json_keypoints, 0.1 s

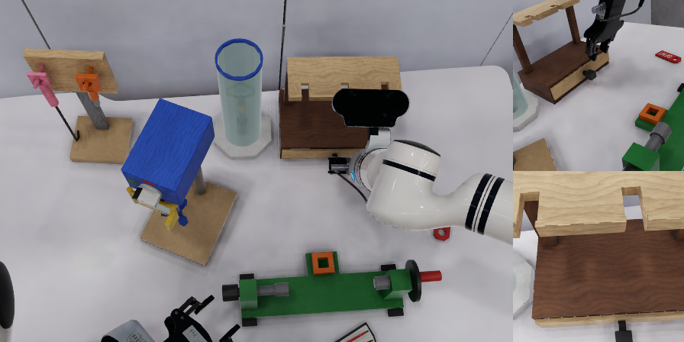R 485 -155 88, 45 -3 -89, -8 -100 -1, 30. L 254 78 116, 54 -60 -59, -79 -61 -11, 47. Camera 133 33 914, 39 -4 -92, -9 -100 0
{"right": {"points": [431.0, -151.2, 194.8, 487.0, -130.1, 87.8, 482.9, -180.0, 87.5]}, "left": {"points": [188.3, 149.2, 187.1, 227.2, 57.2, 112.6, 279.8, 98.0, 119.7]}}

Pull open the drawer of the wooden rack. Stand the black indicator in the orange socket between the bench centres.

{"right": {"points": [432.7, -132.2, 192.5, 484.7, -111.5, 83.5, 480.8, -161.0, 83.5]}, "left": {"points": [186.8, 127.8, 191.7, 210.2, 39.3, 107.4, 267.2, 71.8, 114.9]}}
